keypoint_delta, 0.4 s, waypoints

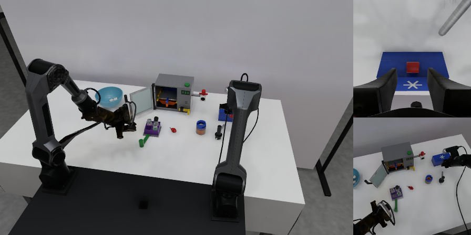R 273 799 962, 7 88 47, -99 0 15, 41. L -198 788 854, 61 71 35, -4 -41 91, 21. Camera 888, 0 65 76, 100 0 0

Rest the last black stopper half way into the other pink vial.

R500500500504500499496500501 L517528567541446498562420505
